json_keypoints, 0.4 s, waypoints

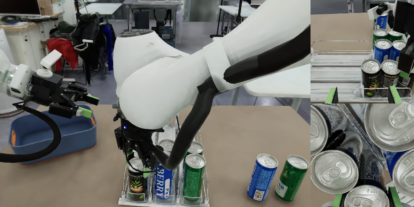R 287 59 117, 0 1 -100, -65 -76 0, 53. L 418 192 217, -4 -94 -34, -100 4 1, 63. Camera -153 20 558, 87 -1 -49, 0 -100 1
{"right": {"points": [287.8, 57.7, 237.0, 310.8, 86.2, 117.1, 263.9, 30.8, 116.9]}, "left": {"points": [423.2, 305.2, 257.8, 376.6, 194.2, 217.0, 459.9, 190.7, 216.5]}}

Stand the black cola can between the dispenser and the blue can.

{"right": {"points": [286.6, 57.2, 265.6, 296.7, 70.4, 145.6, 275.4, 45.4, 145.6]}, "left": {"points": [423.4, 305.1, 258.0, 376.5, 194.3, 217.1, 460.0, 190.7, 216.6]}}
